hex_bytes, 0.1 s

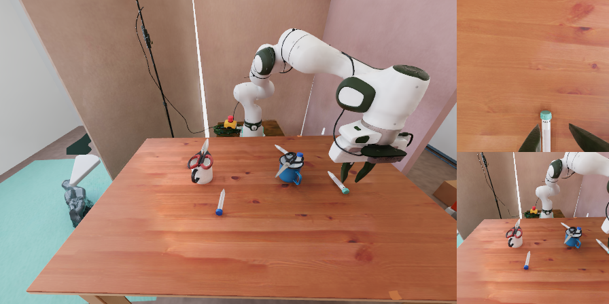R 398 424 444, -2 100 6, -100 -2 -5, 44. Camera 490, -2 55 83, 100 4 0

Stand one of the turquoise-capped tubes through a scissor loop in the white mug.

80A7F080D8077EB7FC78E
